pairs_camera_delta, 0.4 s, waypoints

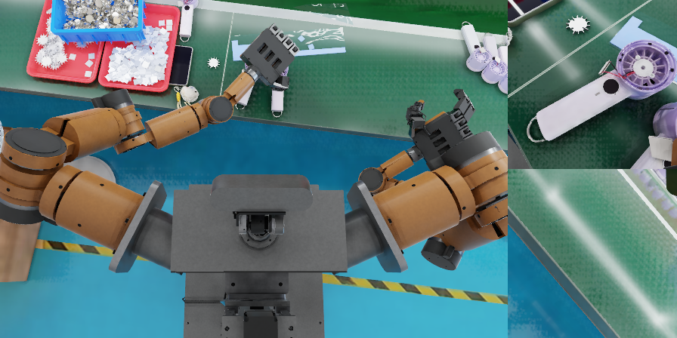R 564 -199 1308, 0 -63 78, -100 1 1, 91, tips -95 -65 156, -133 -160 151, -109 -180 149, -37 -91 43, -19 -109 35. L 76 -348 1402, -8 7 99, 10 -99 8, 57, tips -94 73 150, -109 132 153, -84 149 151, -37 90 43, -18 109 35. Camera 1358, 1 -23 -97

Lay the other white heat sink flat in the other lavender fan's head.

R: position x=+0 y=+0 z=+0 grip=-1 thumb thumb_x=+0 thumb_y=+0 thumb_z=+0 index index_x=+0 index_y=+0 index_z=+0 middle middle_x=+0 middle_y=+1 middle_z=+0 ring ring_x=+0 ring_y=+0 ring_z=+0 little little_x=+0 little_y=+0 little_z=+0 | L: position x=+0 y=-1 z=-6 grip=-1 index index_x=+0 index_y=+0 index_z=+0 ring ring_x=+0 ring_y=+0 ring_z=-1 little little_x=+0 little_y=+0 little_z=+0
